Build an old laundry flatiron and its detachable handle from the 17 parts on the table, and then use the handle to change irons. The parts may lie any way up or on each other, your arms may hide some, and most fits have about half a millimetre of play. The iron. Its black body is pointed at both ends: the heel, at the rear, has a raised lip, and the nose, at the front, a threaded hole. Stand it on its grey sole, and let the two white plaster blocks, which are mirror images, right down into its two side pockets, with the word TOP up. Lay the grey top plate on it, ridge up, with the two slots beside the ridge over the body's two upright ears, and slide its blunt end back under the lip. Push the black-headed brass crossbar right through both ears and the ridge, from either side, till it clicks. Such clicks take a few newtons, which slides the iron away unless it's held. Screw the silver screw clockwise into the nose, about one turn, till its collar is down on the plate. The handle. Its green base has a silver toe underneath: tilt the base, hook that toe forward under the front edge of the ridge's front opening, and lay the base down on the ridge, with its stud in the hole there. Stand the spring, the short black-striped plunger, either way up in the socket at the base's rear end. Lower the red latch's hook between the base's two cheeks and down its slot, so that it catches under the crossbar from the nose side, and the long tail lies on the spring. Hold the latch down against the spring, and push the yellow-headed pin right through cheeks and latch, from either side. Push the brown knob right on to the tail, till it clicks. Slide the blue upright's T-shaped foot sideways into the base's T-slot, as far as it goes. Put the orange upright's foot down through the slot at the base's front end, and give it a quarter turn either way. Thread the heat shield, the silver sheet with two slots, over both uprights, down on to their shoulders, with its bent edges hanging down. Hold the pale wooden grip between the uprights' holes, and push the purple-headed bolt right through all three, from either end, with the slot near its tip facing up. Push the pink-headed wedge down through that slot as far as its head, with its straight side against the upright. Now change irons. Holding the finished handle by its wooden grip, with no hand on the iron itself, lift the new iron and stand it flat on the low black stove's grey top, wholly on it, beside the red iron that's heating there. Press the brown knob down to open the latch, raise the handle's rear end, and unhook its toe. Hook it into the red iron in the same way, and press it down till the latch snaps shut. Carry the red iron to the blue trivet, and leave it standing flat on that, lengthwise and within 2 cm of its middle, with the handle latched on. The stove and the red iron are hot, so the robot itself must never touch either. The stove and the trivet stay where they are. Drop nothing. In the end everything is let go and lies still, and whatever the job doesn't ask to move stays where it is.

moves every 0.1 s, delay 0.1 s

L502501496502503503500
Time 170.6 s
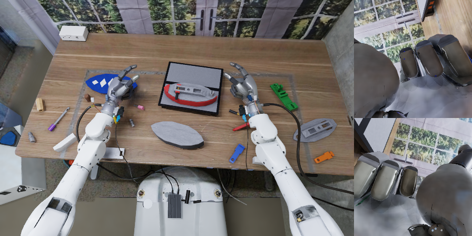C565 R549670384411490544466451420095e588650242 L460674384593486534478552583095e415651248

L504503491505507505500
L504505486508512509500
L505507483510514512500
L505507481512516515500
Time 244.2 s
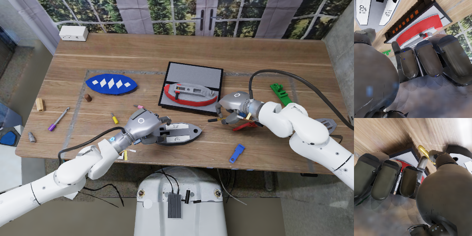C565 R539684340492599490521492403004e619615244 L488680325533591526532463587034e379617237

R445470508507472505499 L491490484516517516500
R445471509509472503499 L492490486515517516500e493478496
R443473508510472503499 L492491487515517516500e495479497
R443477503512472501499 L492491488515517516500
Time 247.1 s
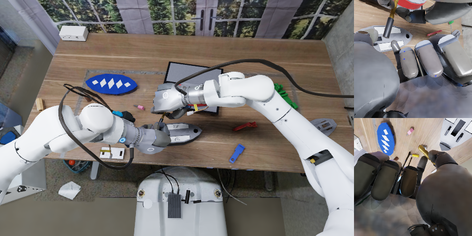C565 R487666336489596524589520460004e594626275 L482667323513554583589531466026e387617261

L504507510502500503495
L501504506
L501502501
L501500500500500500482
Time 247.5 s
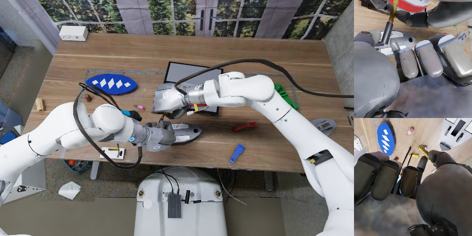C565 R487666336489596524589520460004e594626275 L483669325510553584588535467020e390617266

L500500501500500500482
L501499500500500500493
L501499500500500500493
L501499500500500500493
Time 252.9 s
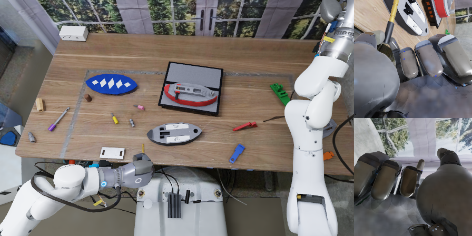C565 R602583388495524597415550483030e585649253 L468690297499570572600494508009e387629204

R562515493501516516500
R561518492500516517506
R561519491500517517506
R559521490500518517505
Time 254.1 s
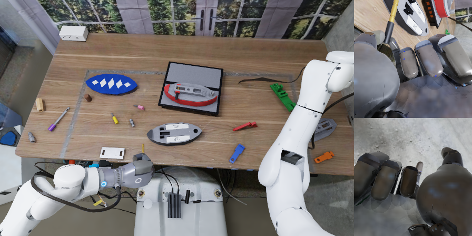C565 R668619371541547578416485553045e568638278 L468690297499570572600494508009e387629204

R510553477491514518505
R499555476491511516505
R491555475490510514500
R483556476490508513500
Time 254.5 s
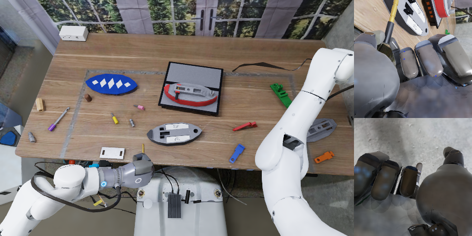C565 R671642361541566563433475570051e565631285 L468690297499570572600494508009e387629204

R479555477490506513500
R477555475489506512500e482494506
R477554475489506512500e482492508
R474557479491506513500
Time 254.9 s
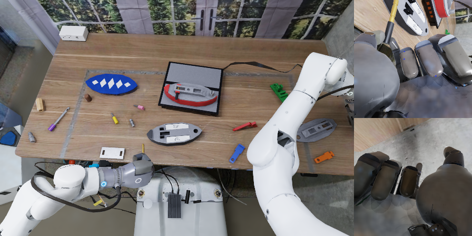C565 R663664350535581547445477580051e560629287 L468690297499570572600494508009e387629204

R476556476490506512500
R476553478490506512500
R477550479491505511500
R481540485493504509500
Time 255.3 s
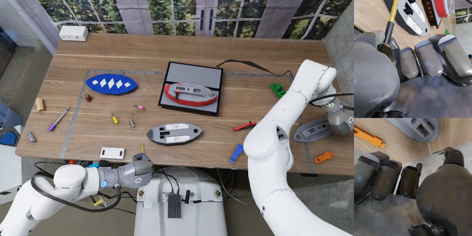C565 R654685340524591533456481587051e557626290 L468690297499570572600494508009e387629204

R485532487494503507500
R491516495498502504500
R497504500e498493505
R500498503e498493504
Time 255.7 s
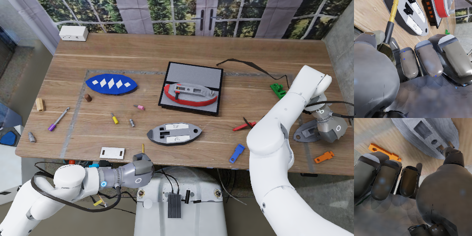C565 R650696335518595526461483590051e558625291 L468690297499570572600494508009e387629204

R496500505
R497500503
R498500503
hold
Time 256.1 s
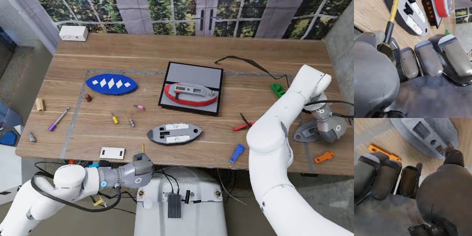C565 R649696336518595526461482590051e557623292 L468690297499570572600494508009e387629204

hold
hold
hold
hold
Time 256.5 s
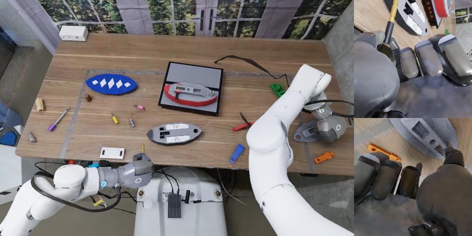C565 R649695336518595526461483590051e557623292 L468690297499570572600494508009e387629204

R498507500
R495515500
R492523500500499502494
R492526499499499502494
R495522498e500498501
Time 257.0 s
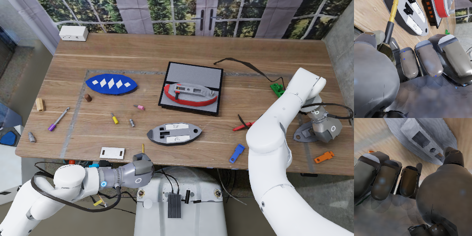C565 R648701337518595527460482590049e557624291 L468690297499570572600494508009e387629204

R498517498e501496503
R497514502501500501492
R499513502501500501492
R501508499
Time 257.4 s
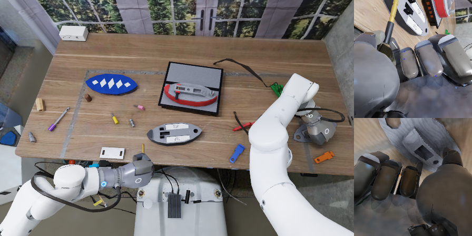C565 R647707337517595526459483590041e558623292 L468690297499570572600494508009e387629204

R501504498
R500503498500501501462
R500503498500501501462
R499503498500500501476
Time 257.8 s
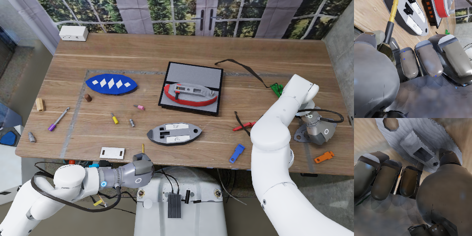C565 R647708337518595526460483590028e559623292 L468690297499570572600494508009e387629204

R499503498500500500476
R499503498500500500476
R499503498
R499503499
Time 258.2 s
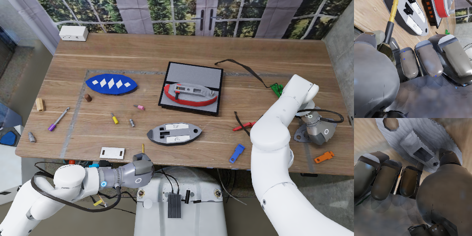C565 R647708337518595527460482590028e558623292 L468690297499570572600494508009e387629204

R499503499
R499503498
R499503499
R499503499
R499503499
R499502499
R499503499
R499503499
R499492499
R500482499
R503475503500490497490
R508472509501480494490
R508477508500474491490
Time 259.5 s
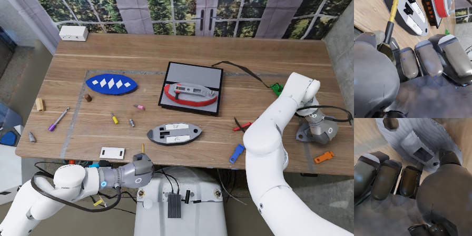C565 R647703338514595529452481586028e555627288 L468690297499570572600494508009e387629204

R509481509500471489490e493553448
R505485508500470489490e498548443
R499490508500470491490
R494489504499470491490
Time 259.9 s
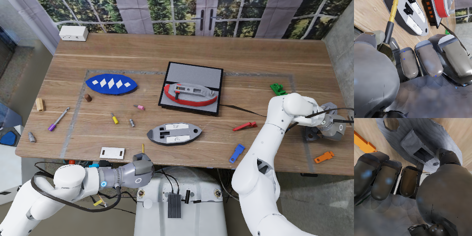C565 R649697342511593536421486559028e552646269 L468690297499570572600494508009e387629204

R489488502499471492490
R480487501498471493490
R474485501498470494490
R467485500498470494490
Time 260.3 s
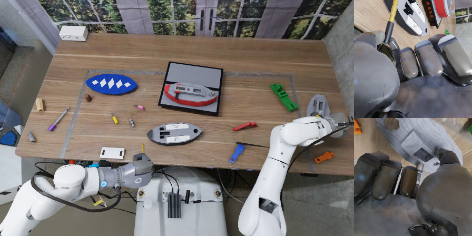C565 R643693344503592538403494522028e557658245 L468690297499570572600494508009e387629204

R465484498497471494490
R459484498496471495490
R457483498496470494490e529497455
R452483497496470495490e531494460
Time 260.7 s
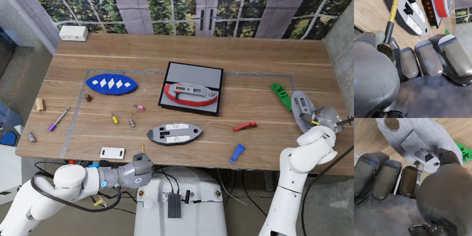C565 R627687345493594533402500480028e565660225 L468690297499570572600494508009e387629204

R451484496496471495490
R446484497496471495490
R445484496496471495490
R442485496496471496490
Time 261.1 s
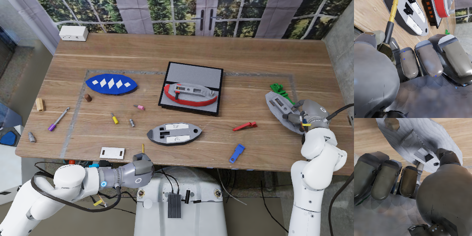C565 R606681344486596523419502441028e576657213 L468690297499570572600494508009e387629204

R441487495496472497490
R439490496496474498490
R437493496497476498490
R434495496497478499490e516494510
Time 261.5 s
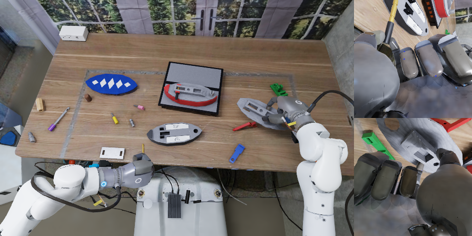C565 R582678341482598510447499415028e584654212 L468690297499570572600494508009e387629204

R433496496497478500490e514495515
R432500495497480501490
R433502495498482502490
R432504494498484502490
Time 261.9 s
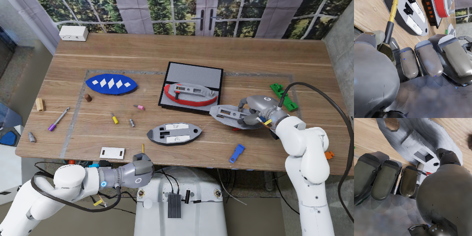C565 R556678339479598499473494404028e588653217 L468690297499570572600494508009e387629204

R433506494497486502490
R432507493497486503490e496502522
R431508493498486503490e495502523
R432509493498487503490
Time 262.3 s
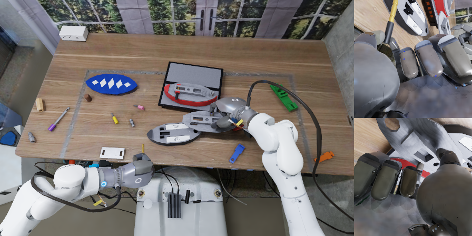C565 R530681336477597491492488401028e585654224 L468690297499570572600494508009e387629204

R432508493497487503490
R440508494498488503490
R448509495499490502490
R470515497499494501490e496500512
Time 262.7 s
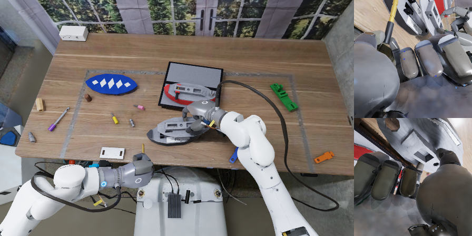C565 R506686333475595483508484402028e580656232 L468690297499570572600494508009e387629204

R486518499500497501490e502499505
R498513501
R498504499
R498500500
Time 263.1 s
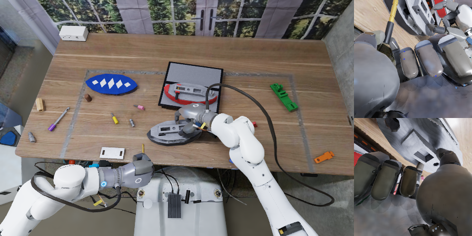C565 R501691332475595481512484402028e579656234 L468690297499570572600494508009e387629204

hold
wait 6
R501500500
R503501500501501499490
R504501499502501499490
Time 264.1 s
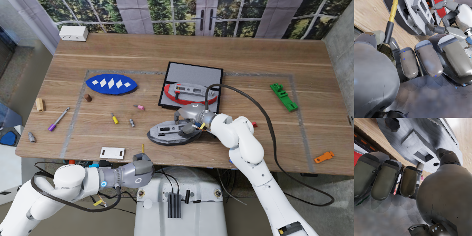C565 R501691332475595482512485402028e579656234 L468690297499570572600494508009e387629204

R503502498
R503504498
R502504500
R502505499
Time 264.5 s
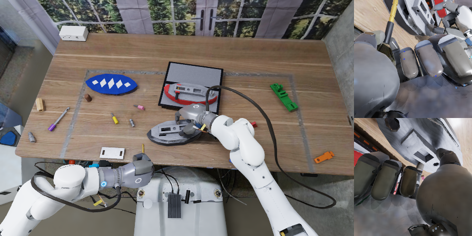C565 R502691332476596484512486402028e580656233 L468690297499570572600494508009e387629204

R501506499
R502506499
R502507499
R502508499500501499490
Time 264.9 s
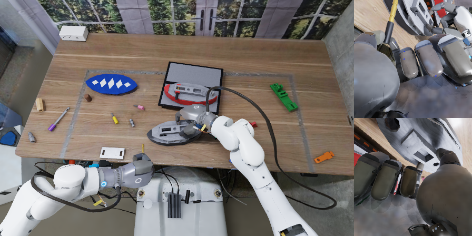C565 R502693332476596484511487402028e580656232 L468690297499570572600494508009e387629204

R501509499500501498490
R500509499500500497490
R500509499500500496490
R499505499
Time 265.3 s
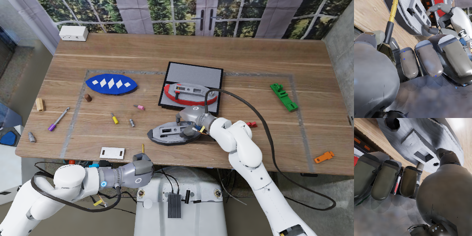C565 R502696333479597485511487401028e580656232 L468690297499570572600494508009e387629204

R499502499
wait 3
R498501499
R495501499
R494500499
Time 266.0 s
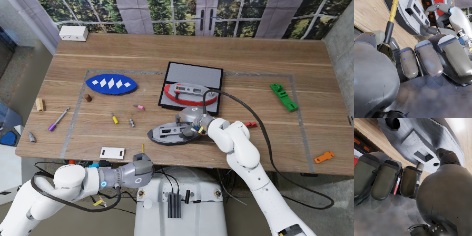C565 R502697332481597485510487401028e579656232 L468690297499570572600494508009e387629204

R493500499
R494500500
R494501500499500501490
R496502500499500503490
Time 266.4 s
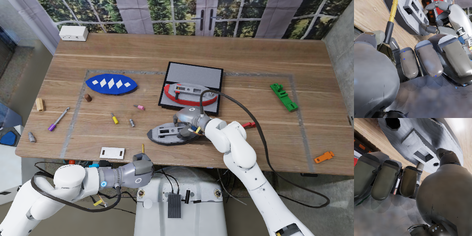C565 R500697332480597485510487401028e578657233 L468690297499570572600494508009e387629204

R499503500499500505490
R501502500500500504490
R503501500
R502500500
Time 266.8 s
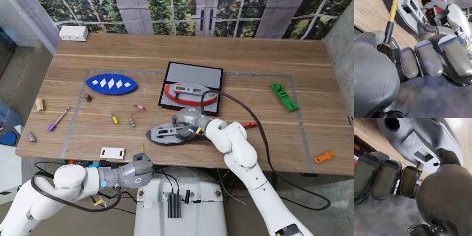C565 R498698332476596484511486402028e578657232 L468690297499570572600494508009e387629204

R502500500
R502500500
R502500500
hold
hold
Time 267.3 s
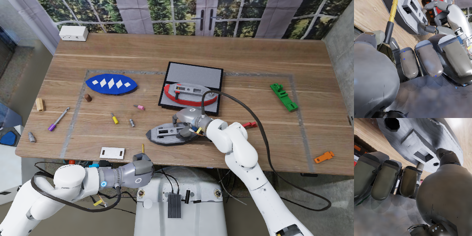C565 R499698332476596484511486402028e578657232 L468690297499570572600494508009e387629204

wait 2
R500499500500500498490
R500498500500500496490
R498497500501500496490
R497496500501499496490
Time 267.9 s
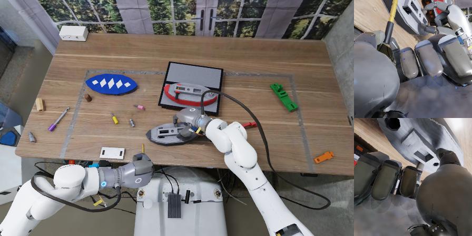C565 R499697332479596484510486401028e578657232 L468690297499570572600494508009e387629204

R497496500
R498497500
R498498500
R498498500
